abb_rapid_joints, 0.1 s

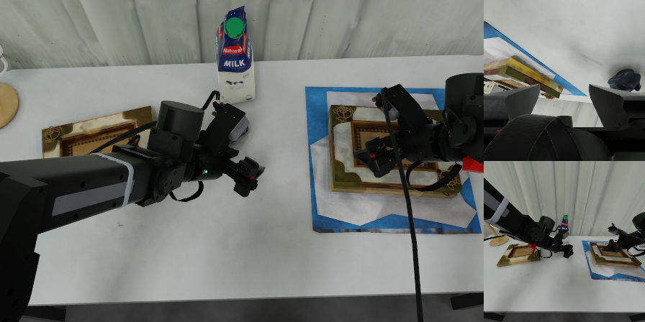R joints -6 128 83 -24 -31 -28, 480 -215 89, 35 49 -80, -54 80 26, 66. L joints -20 131 74 6 25 6, 457 7 74, 37 -63 -68, 63 71 -31, 66. Camera 152 -5 702, 44 3 -90, 3 -100 -2
T_ROB_R: MoveAbsJ [-5.8,128.0,82.6,-23.5,-31.3,-28.3], vmax, fine, tool0;
T_ROB_R: g_MoveTo 66.4;
T_ROB_L: MoveAbsJ [-20.0,130.8,73.9,6.0,25.1,6.1], vmax, fine, tool0;
T_ROB_L: g_MoveTo 65.7;

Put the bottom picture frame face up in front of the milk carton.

T_ROB_R: MoveAbsJ [-1.4,127.7,81.2,-19.4,-30.4,-24.3], vmax, fine, tool0;
T_ROB_R: g_MoveTo 65.1;
T_ROB_L: MoveAbsJ [-16.3,127.9,68.6,9.0,25.4,7.0], vmax, fine, tool0;
T_ROB_L: g_MoveTo 64.6;
